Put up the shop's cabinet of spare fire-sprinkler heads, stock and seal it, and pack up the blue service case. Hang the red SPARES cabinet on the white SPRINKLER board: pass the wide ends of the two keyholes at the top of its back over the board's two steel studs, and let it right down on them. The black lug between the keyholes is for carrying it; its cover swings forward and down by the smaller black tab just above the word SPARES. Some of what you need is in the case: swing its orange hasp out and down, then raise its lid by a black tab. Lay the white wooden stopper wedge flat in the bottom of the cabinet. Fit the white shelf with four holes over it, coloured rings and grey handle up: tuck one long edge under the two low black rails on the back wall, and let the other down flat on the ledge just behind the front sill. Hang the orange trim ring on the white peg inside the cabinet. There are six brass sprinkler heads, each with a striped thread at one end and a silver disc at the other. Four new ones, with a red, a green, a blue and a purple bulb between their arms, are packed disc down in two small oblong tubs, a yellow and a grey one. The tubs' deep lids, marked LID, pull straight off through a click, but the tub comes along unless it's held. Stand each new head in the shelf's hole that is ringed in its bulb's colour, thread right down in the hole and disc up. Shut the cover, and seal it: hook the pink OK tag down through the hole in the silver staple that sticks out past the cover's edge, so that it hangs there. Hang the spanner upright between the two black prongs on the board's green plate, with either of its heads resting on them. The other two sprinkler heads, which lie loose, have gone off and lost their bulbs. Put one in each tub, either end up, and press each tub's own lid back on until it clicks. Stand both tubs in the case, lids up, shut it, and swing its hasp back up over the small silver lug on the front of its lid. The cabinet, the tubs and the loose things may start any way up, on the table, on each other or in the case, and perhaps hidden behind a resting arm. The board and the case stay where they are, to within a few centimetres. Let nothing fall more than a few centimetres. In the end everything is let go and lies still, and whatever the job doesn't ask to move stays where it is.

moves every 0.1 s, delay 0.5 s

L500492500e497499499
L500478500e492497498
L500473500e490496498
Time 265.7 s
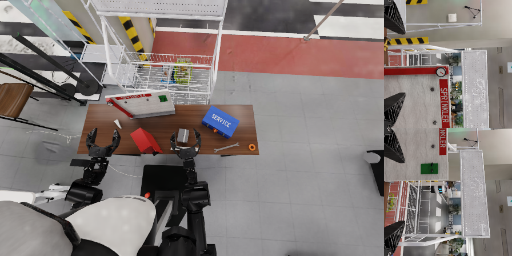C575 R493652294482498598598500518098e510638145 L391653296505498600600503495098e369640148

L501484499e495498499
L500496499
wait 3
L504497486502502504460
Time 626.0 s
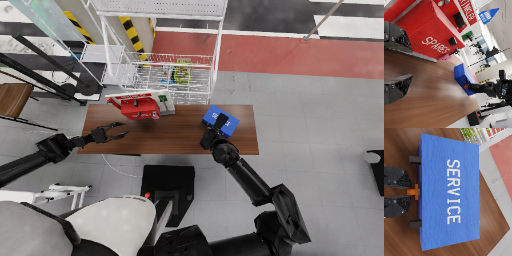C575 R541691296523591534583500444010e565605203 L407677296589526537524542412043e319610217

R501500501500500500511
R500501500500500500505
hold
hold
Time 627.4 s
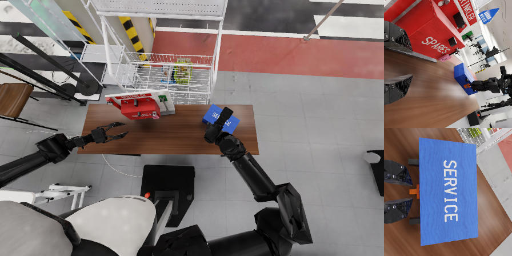C575 R540683295520593530582500443023e566602204 L407677296589526537524542412043e319610217

hold
hold
hold
hold
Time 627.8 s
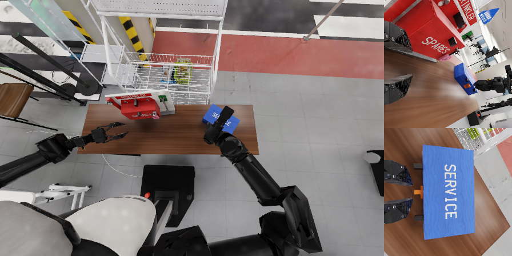C575 R540680294520593530582500443023e567599203 L407677296589526537524542412043e319610217

hold
hold
hold
hold
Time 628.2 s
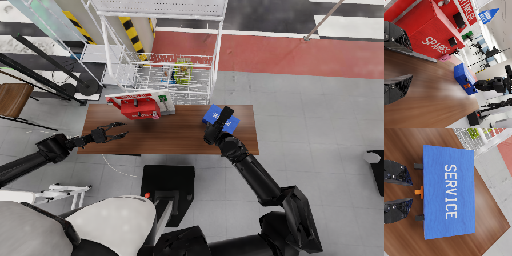C575 R540680294520593530582500443023e567599203 L407677296589526537524542412043e319610217

hold
hold
hold
hold
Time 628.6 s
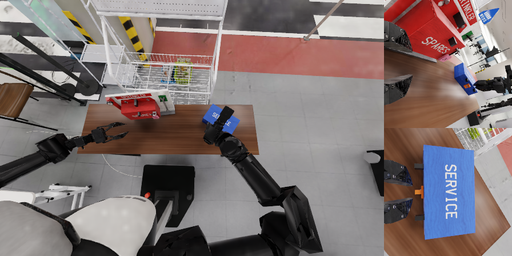C575 R540680294520593530582500443023e567599203 L407677296589526537524542412043e319610217

done
